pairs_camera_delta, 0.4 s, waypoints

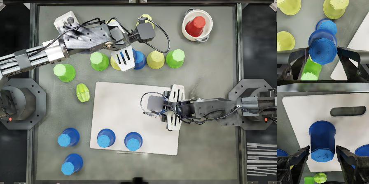R 90 54 775, -40 1 92, -12 99 -6, 54. L -45 -137 714, 20 -1 98, 38 92 -7, 50. Camera 850, 1 -5 -100

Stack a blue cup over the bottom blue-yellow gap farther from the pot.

R: position x=+0 y=+0 z=+2 rotation rx=+0.0 ry=+0.0 rz=+0.1 grip=-18 | L: position x=-3 y=+2 z=+7 rotation rx=-0.2 ry=-0.5 rz=+0.0 grip=+4
